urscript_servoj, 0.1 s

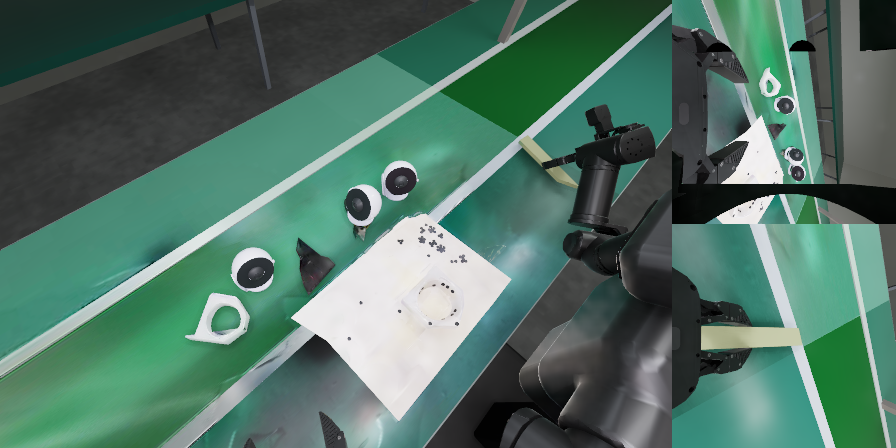R joints -8 -14 -59 -107 75 61 98, 265 -673 38, 47 -19 -87, -37 -93 0, 43. L joints 36 26 80 -146 27 66 -74, 268 442 236, 74 -35 -58, -40 -91 3, 108. Camera 232 367 807, 39 -35 -85, -67 -75 0
servoj([-0.1464, -0.2391, -1.0288, -1.8661, 1.3037, 1.0638, 1.7105]) # right
rq_move(153) # right
servoj([0.6354, 0.4527, 1.3963, -2.5453, 0.4658, 1.1488, -1.2949]) # left
rq_move(0) # left

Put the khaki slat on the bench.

servoj([-0.1449, -0.2387, -1.0323, -1.8623, 1.3027, 1.0627, 1.7115]) # right
rq_move(255) # right
